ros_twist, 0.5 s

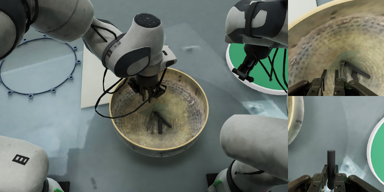R 324 -366 197, 1 1 -100, 71 -70 0, 16. L 320 -43 92, 0 -2 -100, -37 -93 2, 18. Camera -225 -5 887, 57 -3 -82, -5 -100 0

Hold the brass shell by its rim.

right_twist: {linear: {x: 0.001, y: 0.000, z: 0.000}, angular: {x: 0.00, y: 0.00, z: 0.00}}
right_gripper: {position: 0.000}
left_twist: {linear: {x: -0.003, y: 0.063, z: 0.096}, angular: {x: 0.01, y: 0.01, z: 0.00}}
left_gripper: {position: 0.044}
